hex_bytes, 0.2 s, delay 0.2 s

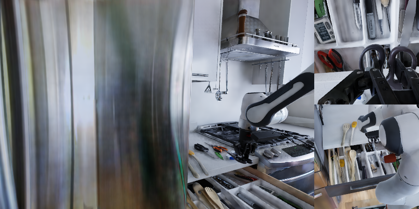R 453 352 752, -1 100 10, -95 2 -30, 29. Camera 427, 0 10 99, 100 -2 0

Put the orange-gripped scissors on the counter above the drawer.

6FD8E480982D7F982CFFA
